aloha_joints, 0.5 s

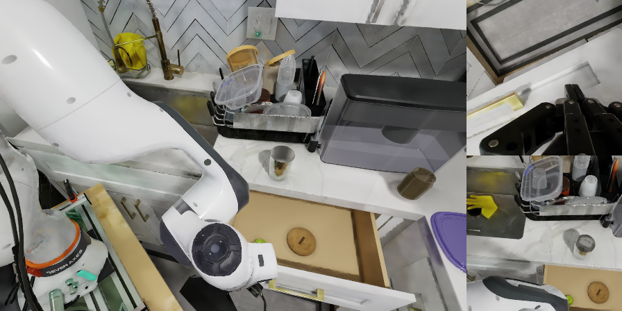R joints -12 10 -37 -146 43 155 -95, 304 -357 131, 19 2 -98, -12 99 0, 2. Camera 176 -466 782, 46 50 -73, 74 -67 0
[-0.206, 0.175, -0.639, -2.542, 0.748, 2.711, -1.654, 0.03]

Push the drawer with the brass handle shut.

[-0.180, 0.167, -0.634, -2.550, 0.739, 2.724, -1.598, 0.02]
